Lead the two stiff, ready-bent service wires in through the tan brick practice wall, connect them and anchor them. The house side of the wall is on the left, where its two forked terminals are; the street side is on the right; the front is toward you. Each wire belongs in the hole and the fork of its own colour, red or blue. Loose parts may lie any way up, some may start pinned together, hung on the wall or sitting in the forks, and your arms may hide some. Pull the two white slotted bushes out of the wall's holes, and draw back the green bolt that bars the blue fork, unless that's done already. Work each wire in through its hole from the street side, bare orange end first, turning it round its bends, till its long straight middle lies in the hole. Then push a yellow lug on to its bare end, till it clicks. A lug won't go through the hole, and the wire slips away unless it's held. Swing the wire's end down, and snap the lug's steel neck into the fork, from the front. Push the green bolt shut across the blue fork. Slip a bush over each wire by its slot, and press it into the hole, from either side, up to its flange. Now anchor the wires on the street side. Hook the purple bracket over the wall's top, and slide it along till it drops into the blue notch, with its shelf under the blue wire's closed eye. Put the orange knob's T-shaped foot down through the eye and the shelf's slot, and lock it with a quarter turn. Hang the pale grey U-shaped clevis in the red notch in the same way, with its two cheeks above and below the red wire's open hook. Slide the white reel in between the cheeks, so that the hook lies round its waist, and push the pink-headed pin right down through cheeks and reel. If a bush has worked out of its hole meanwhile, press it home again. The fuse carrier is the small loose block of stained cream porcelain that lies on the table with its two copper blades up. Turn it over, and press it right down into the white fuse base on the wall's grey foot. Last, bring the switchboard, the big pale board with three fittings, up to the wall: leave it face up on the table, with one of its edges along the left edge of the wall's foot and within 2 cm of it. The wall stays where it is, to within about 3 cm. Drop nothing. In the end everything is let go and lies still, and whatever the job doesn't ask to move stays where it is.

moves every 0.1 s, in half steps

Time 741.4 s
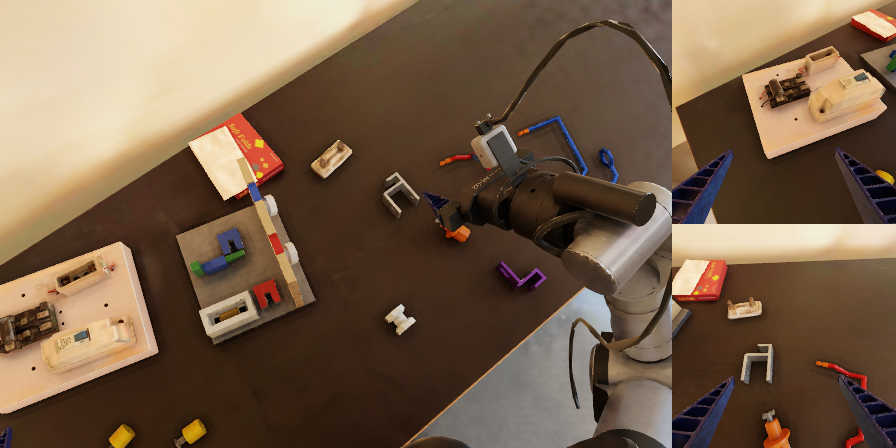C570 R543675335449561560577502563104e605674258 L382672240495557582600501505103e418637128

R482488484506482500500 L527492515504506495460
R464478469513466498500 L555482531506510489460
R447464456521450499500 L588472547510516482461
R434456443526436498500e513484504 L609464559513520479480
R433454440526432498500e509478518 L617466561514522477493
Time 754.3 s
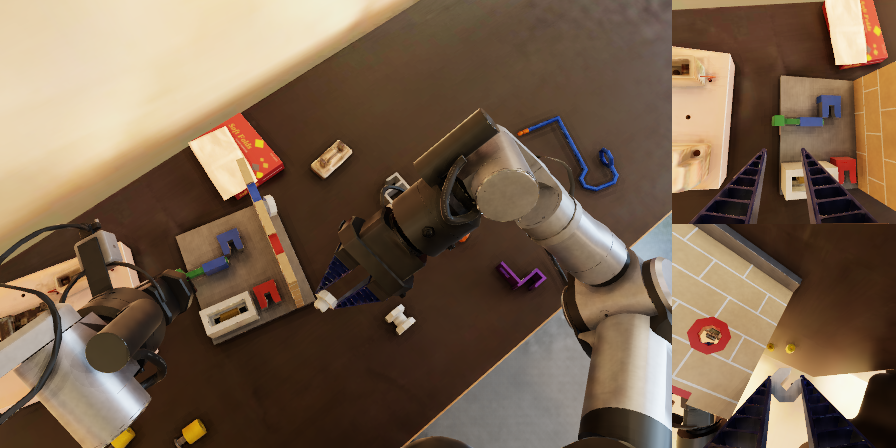C570 R496672280433567466572546448030e592657281 L440675288498584554587474543036e411591199

R524486388563442520490 L514424458526490439500
R519490397561444518490 L515422459528492440500
R509498415563444518490 L515424459527492442500
R498504430565442521490 L514426458525490441500
R481512448565440521490 L509442467521492454500
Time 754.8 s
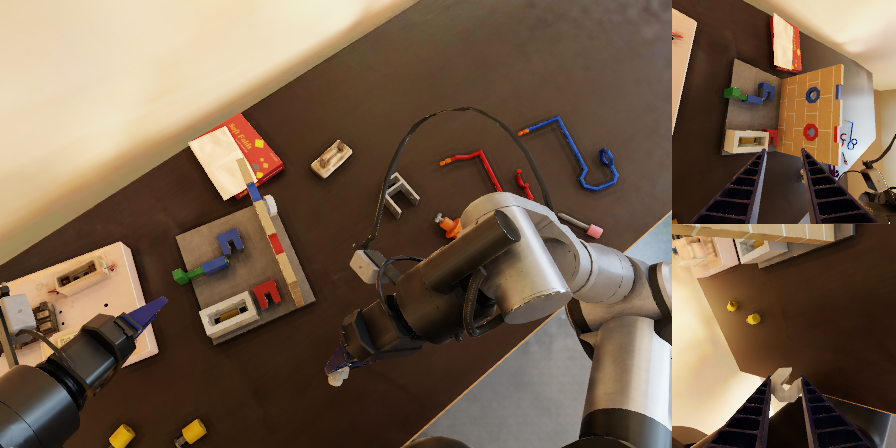C570 R498672258437573474569569524030e592658280 L444655277534560573555425536036e401605165

R473520460563442518490 L504458476515494467500
R461528479563442520490 L504482487506498483500
R450534492565440521490
R440540504563440518490
R433544512563440518490
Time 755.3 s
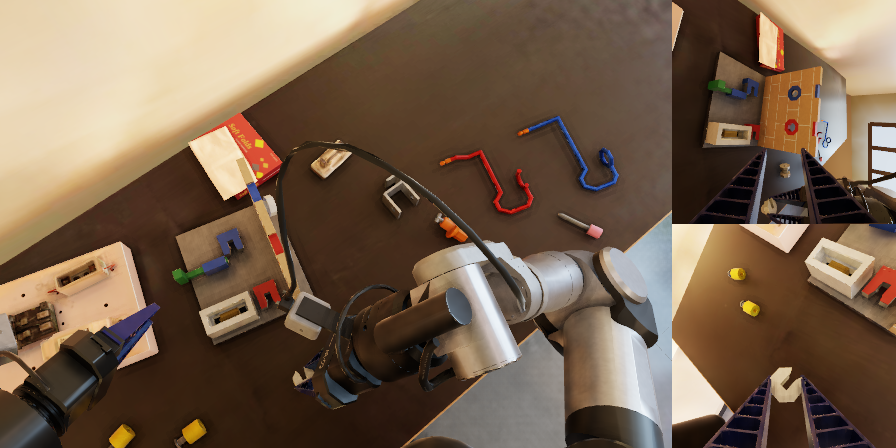C570 R485680257434574484524541588030e581661283 L444651275539552576546418534036e401610158

R433546518561444518490
R436546517559444519490
R450536511544458514490
R466528508529472507490
R480514502513486504490
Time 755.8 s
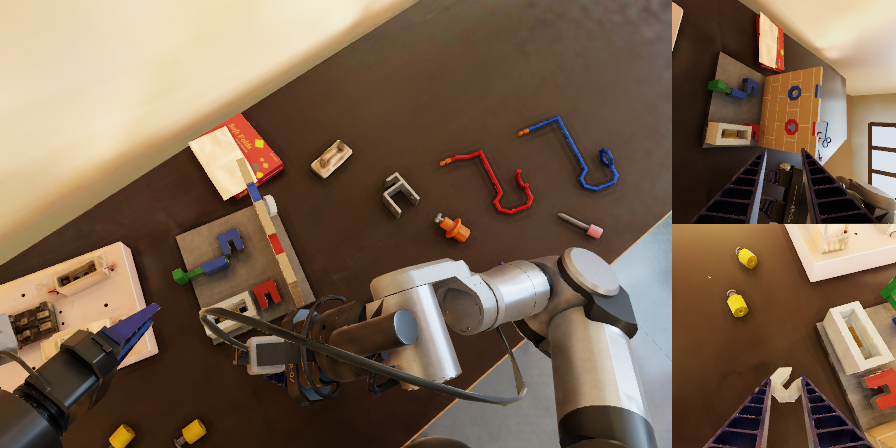C570 R472689262430571488484501599030e575664283 L444651275539552576546418534036e401610158

R494504498
hold
hold
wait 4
R501520498501500498490
R503538499
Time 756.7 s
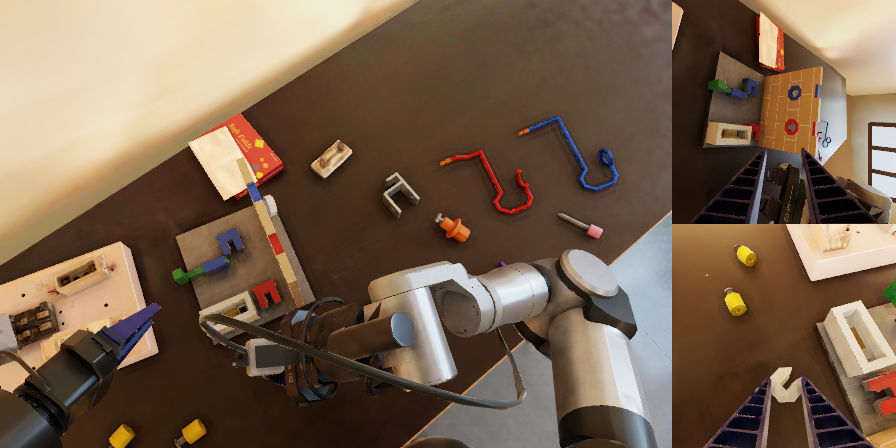C570 R472692261430571489484500599030e576665282 L444651275539552576546418534036e401610158

R503540499501498496490
R502534501
R500524500
R501522498
R500512500
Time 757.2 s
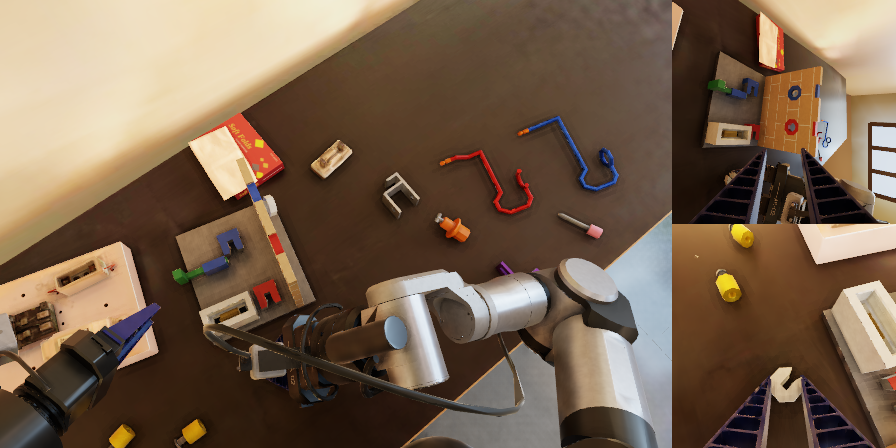C570 R472699261431572489483500599030e577668280 L444651275539552576546418534036e401610158

R500504500
hold
hold
R500500500500500500523
R500500500500500500523
R500500500500500500519
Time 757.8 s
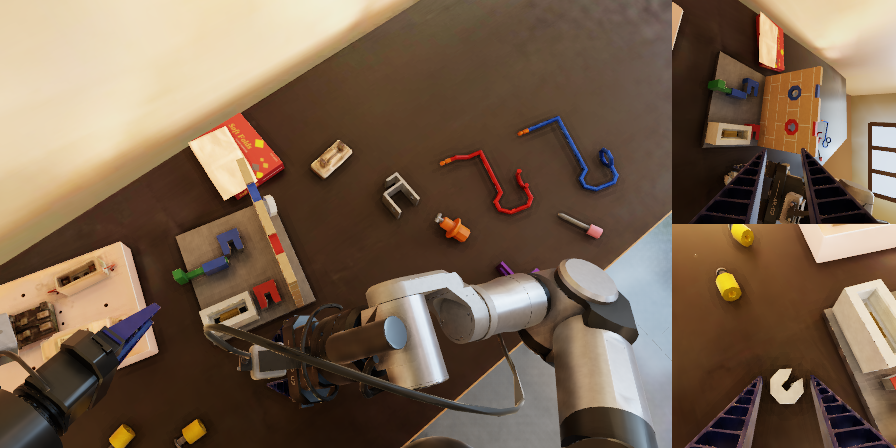C570 R472699261431572489483500599050e578668280 L444651275539552576546418534036e401610158

hold
hold
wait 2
R520478504
R542456507
R549444518486510498500
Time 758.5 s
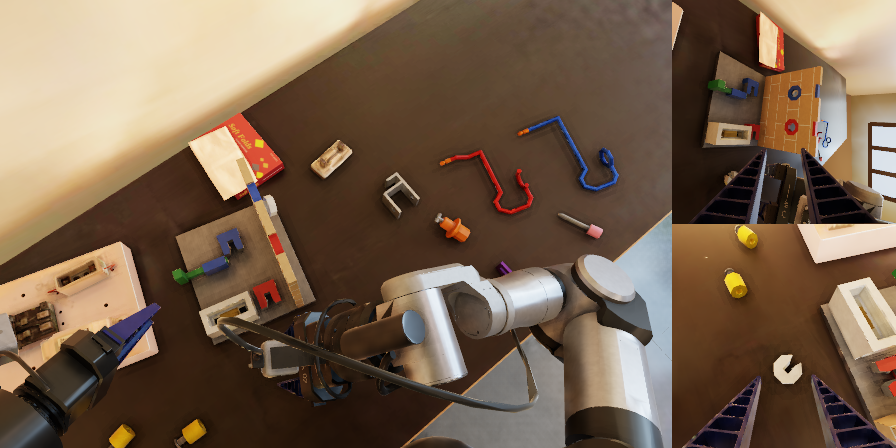C570 R478693262432572487484503599051e582664281 L444651275539552576546418534036e401610158

R548442522473518493500
R550434535451532488500
R552424540432542484500
R552422548426548482500
R554422549424548482500e523478501
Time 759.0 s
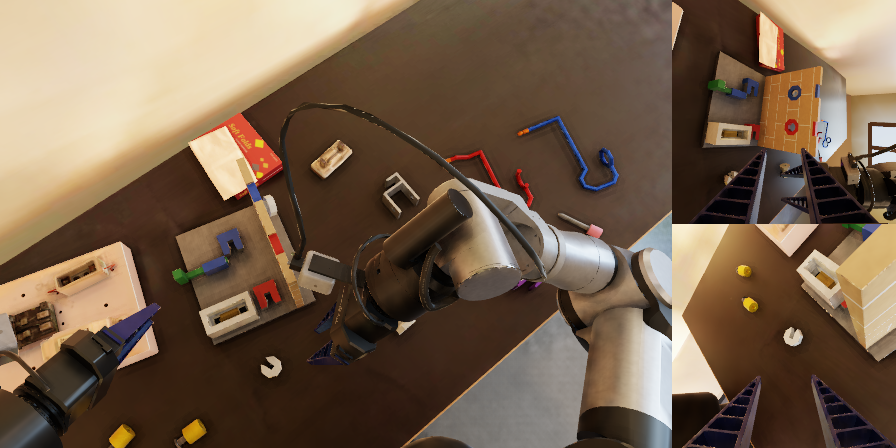C570 R492675268435568468519556580051e590655282 L444651275539552576546418534036e401610158

R549426550425550480500e519480500
R544432552425552478500
R534442557428552477500
R523450564430554475500
R505466569435556473500
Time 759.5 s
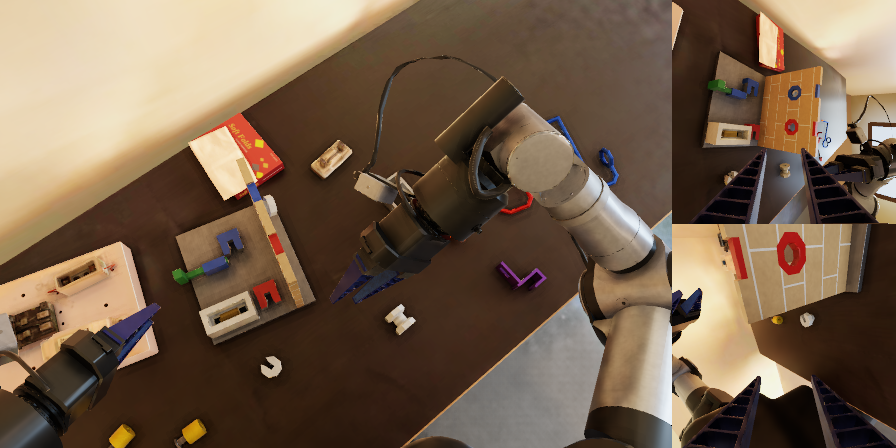C570 R501660282430557457559580509051e594649283 L444651275539552576546418534036e401610158

R493482573439556468500
R476498581443556463500
R461508586448556460500
R444522593451558457500
R434530600450560452500
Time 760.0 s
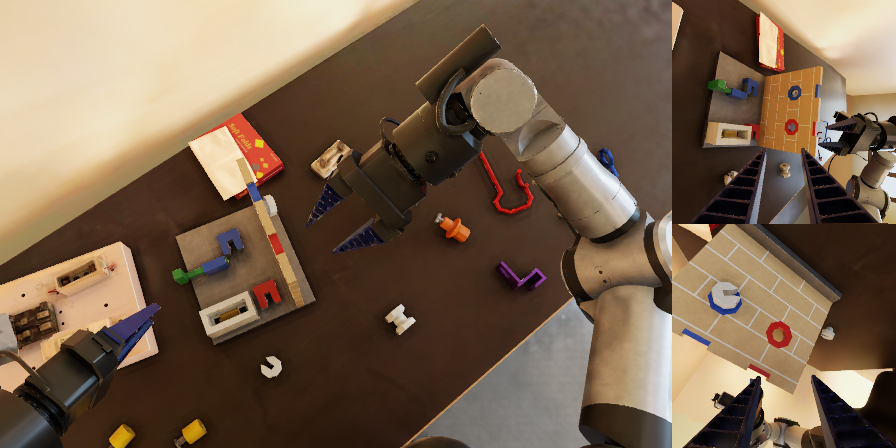C570 R491663305431563465567540438051e583641289 L444651275539552576546418534036e401610158

R435532597454556454500
R441530592458550455500
R454520569469538467500
R467510550478528476500
R487506527489516488500
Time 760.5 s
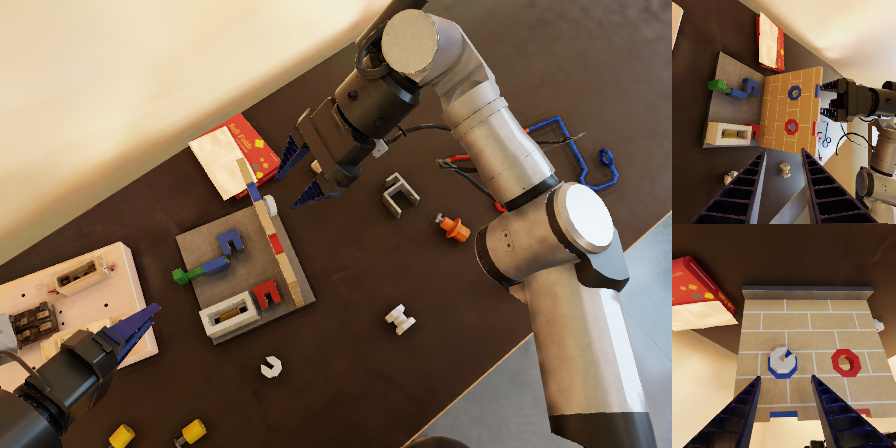C570 R479669322441574468546498411051e556630292 L444651275539552576546418534036e401610158

R496496507497506497500
R503498503
hold
hold
hold
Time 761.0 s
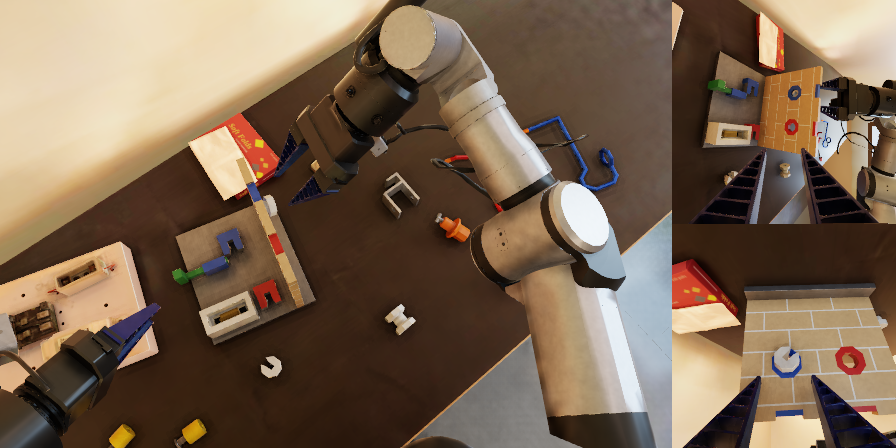C570 R479669323441574468545497411051e553628292 L444651275539552576546418534036e401610158

R493504496511496485500
R486510491521494467500
R477506486523490461500
R480510489523492461500
R485516493516496476500e461480485
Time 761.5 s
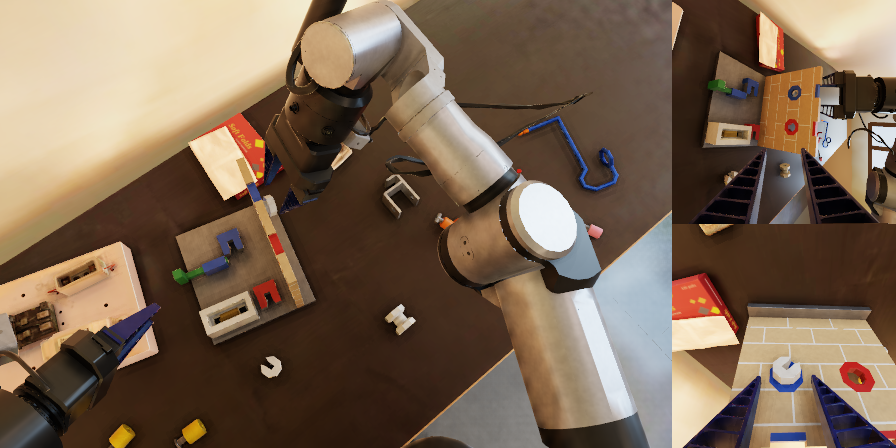C570 R476672321466592480549499413051e543621289 L444651275539552576546418534036e401610158

R489522494508498490500
R493526496
R492526493
R497516497
R501506503
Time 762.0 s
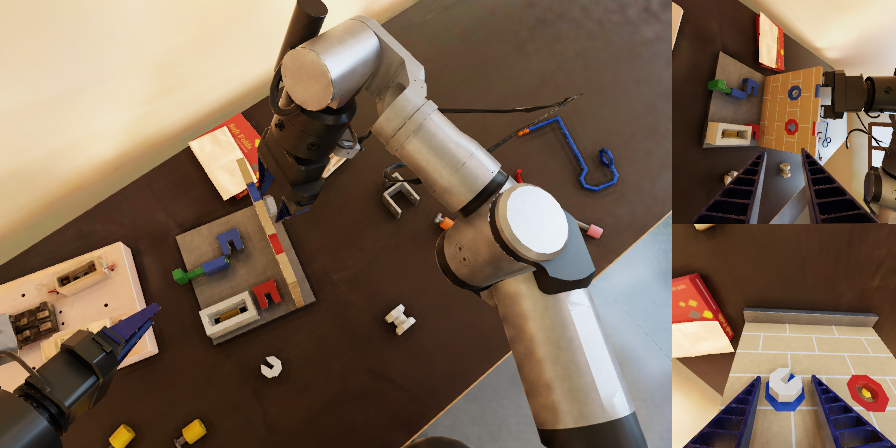C570 R474677320469593481550499413051e542623289 L444651275539552576546418534036e401610158

hold
hold
hold
hold
R500500500500500500460
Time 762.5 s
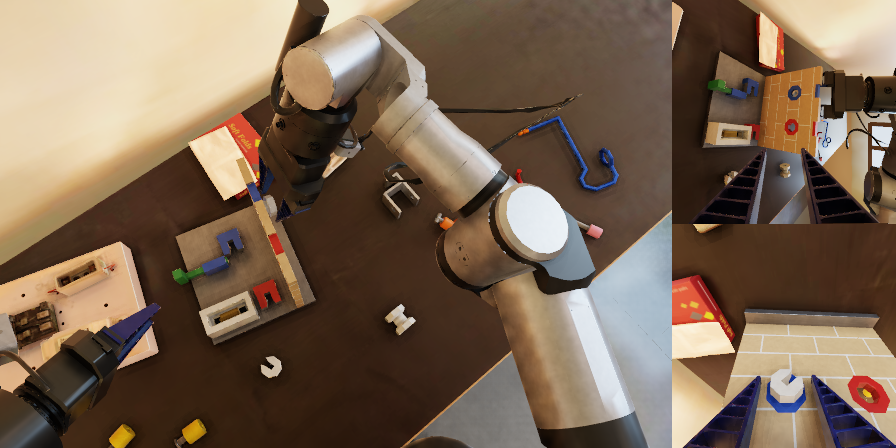C570 R474677320469593482549499413045e542623289 L444651275539552576546418534037e401610158

R500500500500500500460
R500500500500500500463
R500500500500500500471
R500500500500500500471
R500500500500500500471
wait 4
R515492507
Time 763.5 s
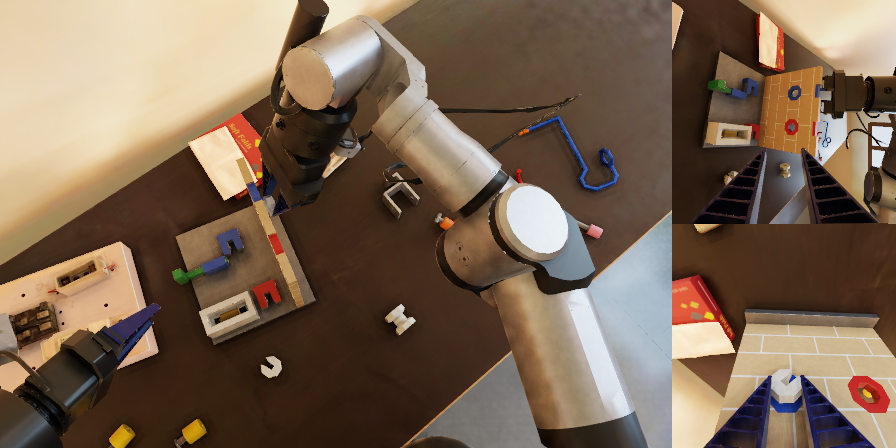C570 R474677320469593482550499413030e543623289 L444651275539552576546418534037e401610158

R530484516
R539478515
R534478507503500503490
R528482484509498505490
R522484465514496509490
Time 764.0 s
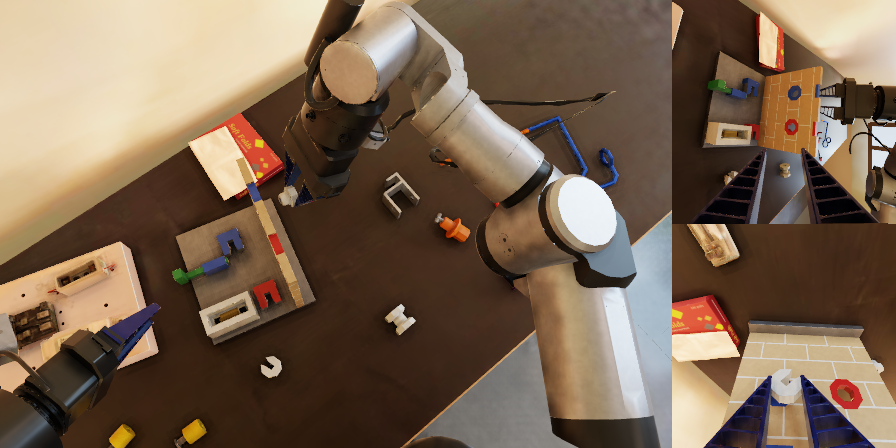C570 R483672321467593486549505413030e556622292 L444651275539552576546418534037e401610158

R519482449518492510490
R522482446518492510490
R527478437523488512490
R534474429527486513490e602484483
R543472419530476510490e594478476
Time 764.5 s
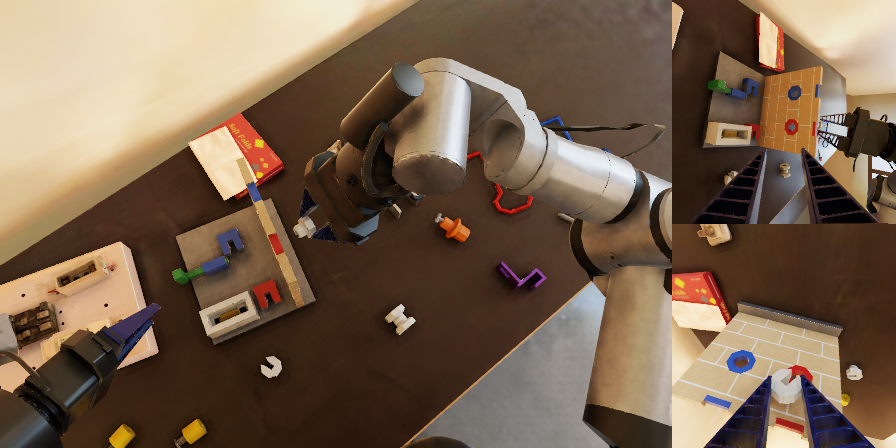C570 R490667306458591502555528421030e582622291 L444651275539552576546418534037e401610158

R551472414532468506490
R553472427527452502490
R553474439524440497490
R547478467515438499490
R540480479509434499490
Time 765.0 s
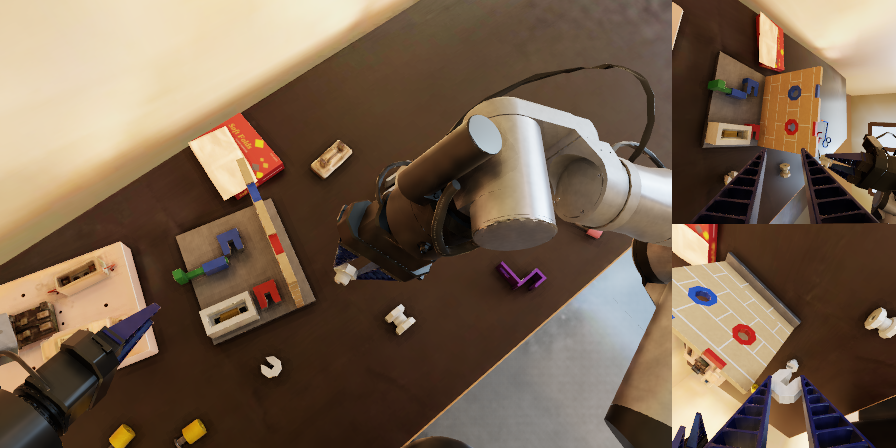C570 R503660291456590498585541466030e595619286 L444651275539552576546418534037e401610158

R532482493504436506490
R521482492503434511490
R511486487505436518490
R501488477508436528490
R488500460515442537490
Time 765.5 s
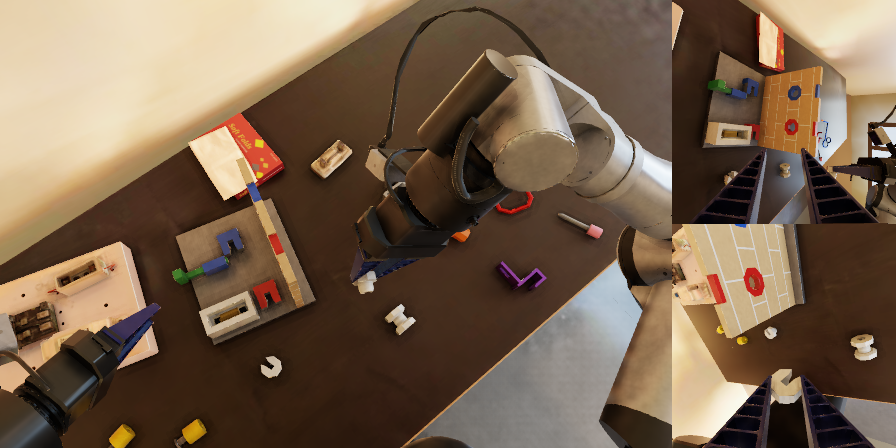C570 R506657286449582476579556525030e595625286 L444651275539552576546418534037e401610158

R476510446522448543490
R461526424533452547490
R450540414541458549490
R443554410545460544490
R437560410548462541490e501584484
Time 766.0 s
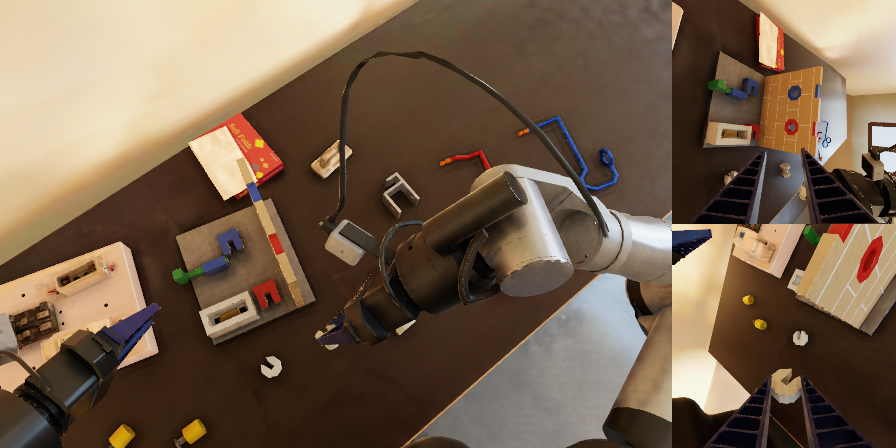C570 R493667268427565478532561572030e602640281 L444651275539552576546418534037e401610158

R428564418549462537490e475590494
R421566426548464532490
R415566445548468528490
R412562461547470524490
R409554487544474519490
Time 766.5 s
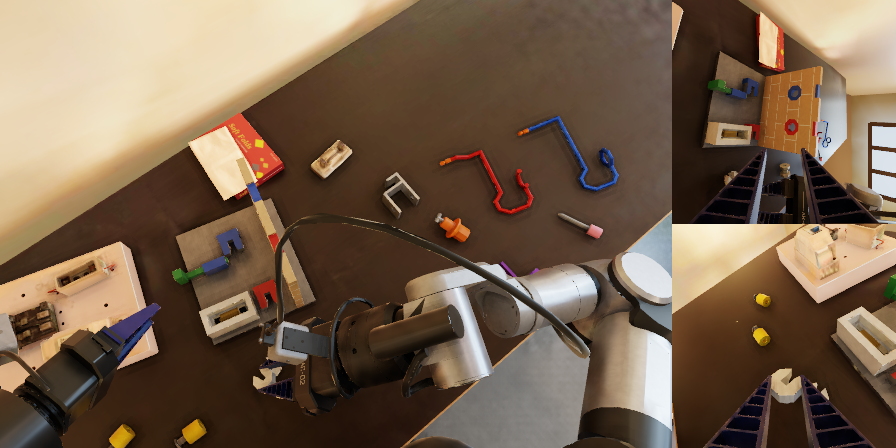C570 R470683256417552482493522597030e589660280 L444651275539552576546418534037e401610158

R409544508541478515490
R429532519530488510490
R448522517522492505490
R474508510511496504490
R492502504e495508496
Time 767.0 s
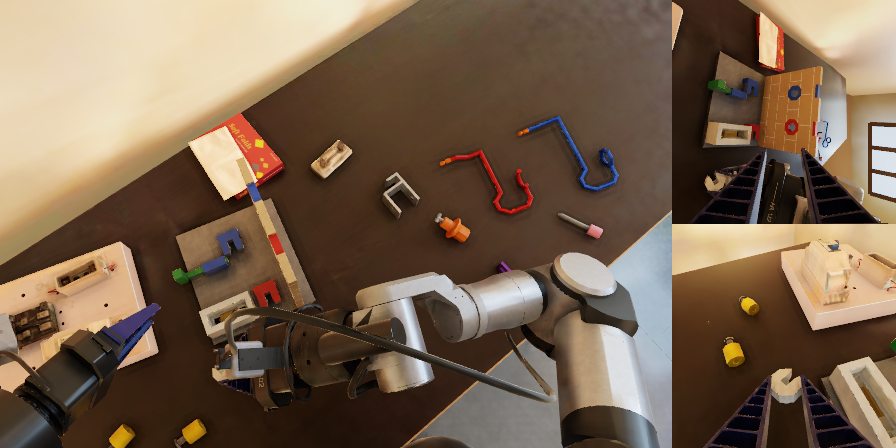C570 R456689259414550485483499599030e577666281 L444651275539552576546418534037e401610158

hold
hold
hold
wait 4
R502520501499500489490
R502540501500502479490
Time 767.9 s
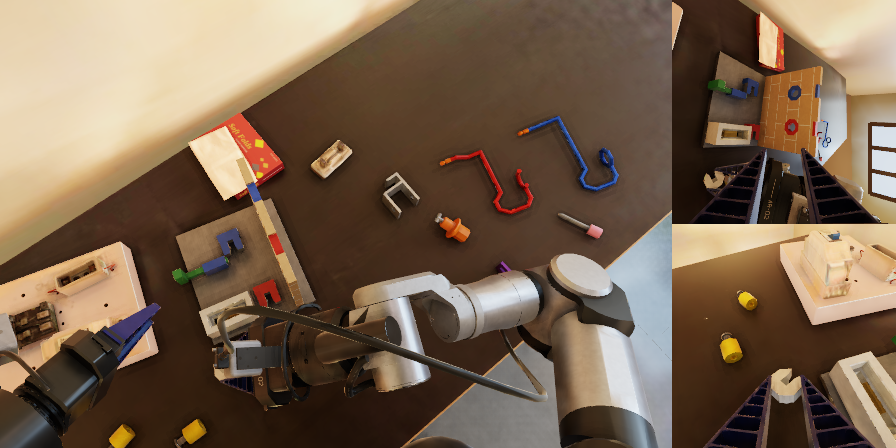C570 R456692260417554486484501599030e576666281 L444651275539552576546418534037e401610158

R498536499499502483490
R499528497499500491490
R501524498
R501522498
R501512498
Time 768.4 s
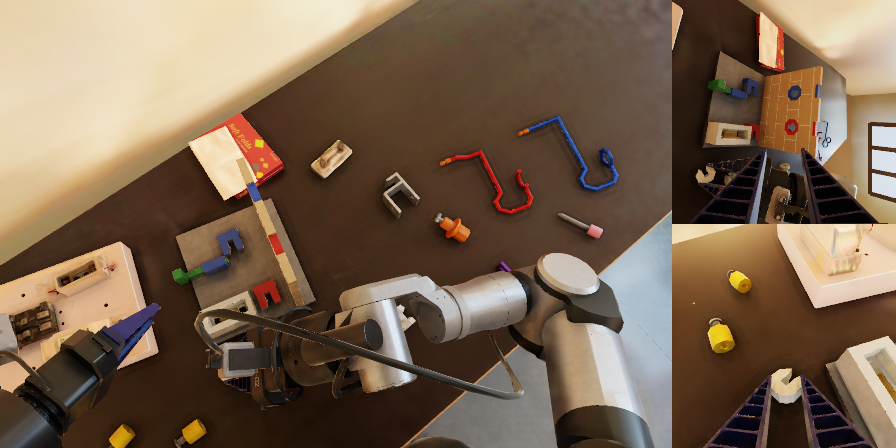C570 R456698260420559486484502599030e573667281 L444651275539552576546418534037e401610158

R501504498
R501504496
R501504496
R501504496
R501504496
R501504496
R503504497
R503502499
hold
R503502499
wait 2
R502502501499500515490
R502500501498500531490
R504500501496502532490
